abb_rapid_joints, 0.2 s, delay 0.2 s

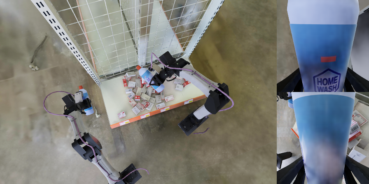R joints 1 94 77 -54 -32 -9, 361 -217 198, 27 53 -80, 32 -84 -45, 58. L joints -3 150 126 -44 18 14, 578 224 22, 33 -33 -88, -38 -90 20, 58. Camera 145 73 1075, 23 -18 -95, -62 -79 0
T_ROB_R: MoveAbsJ [0.5,94.5,77.5,-54.1,-32.2,-8.7], vmax, fine, tool0;
T_ROB_R: g_MoveTo 58.3;
T_ROB_L: MoveAbsJ [-3.4,150.0,125.7,-44.2,18.4,13.6], vmax, fine, tool0;
T_ROB_L: g_MoveTo 58.0;

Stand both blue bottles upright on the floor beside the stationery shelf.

T_ROB_R: MoveAbsJ [4.0,95.6,78.8,-43.9,-37.6,-7.6], vmax, fine, tool0;
T_ROB_R: g_MoveTo 17.6;
T_ROB_L: MoveAbsJ [-2.6,147.4,121.0,-28.6,23.3,13.5], vmax, fine, tool0;
T_ROB_L: g_MoveTo 17.5;
